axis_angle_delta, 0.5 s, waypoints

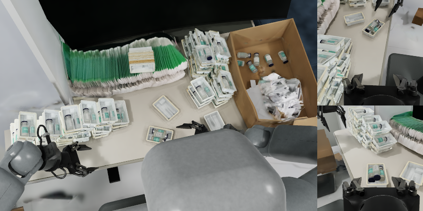R 374 -119 60, 38 78 -50, 90 -44 0, 74. L 347 185 107, 10 -59 -80, -99 -17 0, 74. Camera -18 38 1350, 38 -9 -92, -23 -97 0

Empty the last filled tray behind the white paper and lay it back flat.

right position: 1.6 2.2 -2.3; rotation: -0.43 -0.01 -0.90 0.2; gripper: 7.5
left position: 0.0 0.0 0.0; rotation: 0.80 0.20 0.56 0.1; gripper: 7.5
